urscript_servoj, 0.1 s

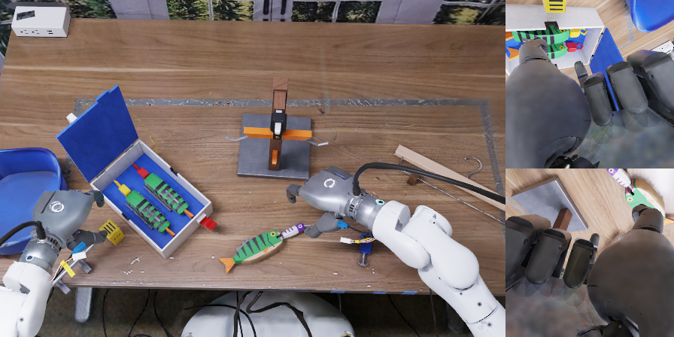R joints -61 -44 -12 -135 -43 7 46, 411 -59 147, 5 8 -100, -93 -36 -7, 59, tips -79 -127 228, -78 -197 230, -35 -148 128, -15 -150 123, 1 -156 118. L joints 105 42 -37 -136 39 -3 -24, 399 351 168, 19 -4 -98, 97 18 18, 48, tips -61 142 222, -61 199 222, -27 155 120, -5 155 118, 13 161 109. Camera 53 51 1195, 40 -1 -92, -1 -100 0
servoj([-1.0644, -0.7615, -0.2085, -2.3607, -0.7485, 0.1287, 0.8107]) # right
rq_move(98) # right
set_thumb([-0.079, -0.127, 0.228]) # right
set_index([-0.078, -0.197, 0.230]) # right
set_middle([-0.035, -0.148, 0.128]) # right
set_ring([-0.015, -0.150, 0.123]) # right
set_little([0.001, -0.156, 0.118]) # right
servoj([1.8342, 0.7353, -0.6464, -2.3714, 0.6885, -0.0584, -0.4177]) # left
rq_move(127) # left
set_thumb([-0.061, 0.142, 0.222]) # left
set_index([-0.061, 0.199, 0.222]) # left
set_middle([-0.027, 0.155, 0.120]) # left
set_ring([-0.005, 0.155, 0.118]) # left
set_little([0.013, 0.161, 0.109]) # left

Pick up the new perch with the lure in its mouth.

servoj([-1.0169, -0.7258, -0.3152, -2.3120, -0.7841, 0.1381, 0.8113]) # right
rq_move(92) # right
set_thumb([-0.079, -0.128, 0.228]) # right
servoj([1.8530, 0.7717, -0.7368, -2.3119, 0.6383, -0.2134, -0.3935]) # left
rq_move(121) # left
set_index([-0.061, 0.198, 0.222]) # left
